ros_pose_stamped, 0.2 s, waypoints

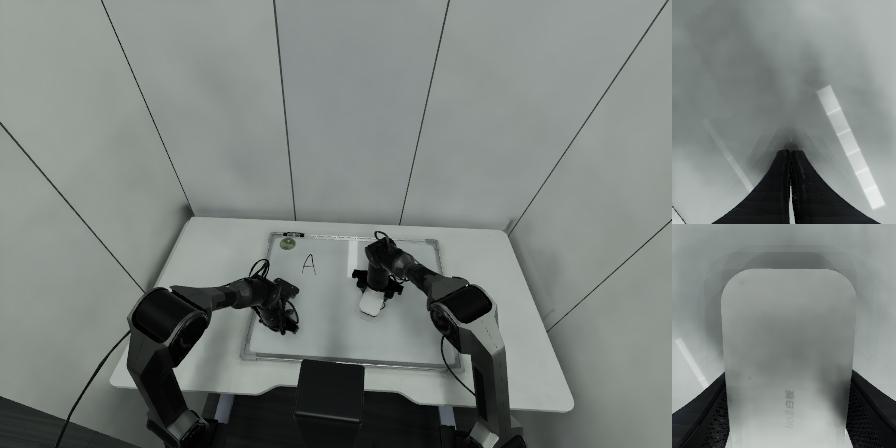R 379 -100 53, 6 -4 -100, -36 -93 2, 57. L 274 171 27, 7 -4 -100, -45 -89 0, 0. Camera -113 1 894, 67 3 -74, 5 -100 1
right_pose: {position: {x: 0.3794, y: -0.1002, z: 0.0533}, orientation: {x: 0.983, y: -0.181, z: 0.031, w: 0.015}}
right_gripper: {position: 0.0566}
left_pose: {position: {x: 0.2744, y: 0.1712, z: 0.0269}, orientation: {x: 0.973, y: -0.229, z: 0.041, w: 0.010}}
left_gripper: {position: 0.0000}

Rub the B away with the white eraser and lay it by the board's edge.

right_pose: {position: {x: 0.3820, y: -0.0936, z: 0.0558}, orientation: {x: 0.982, y: -0.184, z: 0.036, w: 0.012}}
right_gripper: {position: 0.0167}
left_pose: {position: {x: 0.2691, y: 0.1735, z: 0.0169}, orientation: {x: 0.973, y: -0.225, z: 0.039, w: 0.011}}
